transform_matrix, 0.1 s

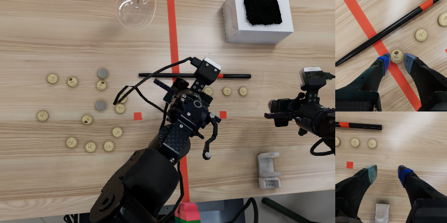R 300 -226 79, 47 1 -88, 5 -100 1, 33. L 342 -19 29, 45 -29 -84, -55 -84 0, 23. Camera 151 201 701, 20 -24 -95, -6 -97 23
right matrix: 0.881 0.048 0.470 0.300 0.048 -0.999 0.013 -0.226 0.470 0.011 -0.883 0.079; gripper: 0.033
left matrix: 0.706 -0.547 0.450 0.342 -0.461 -0.837 -0.294 -0.019 0.538 0.000 -0.843 0.029; gripper: 0.023

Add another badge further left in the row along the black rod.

right matrix: 0.878 0.005 0.478 0.295 0.006 -1.000 -0.001 -0.240 0.478 0.003 -0.878 0.084
left matrix: 0.696 -0.557 0.452 0.342 -0.469 -0.830 -0.302 -0.024 0.544 -0.002 -0.839 0.031; gripper: 0.012
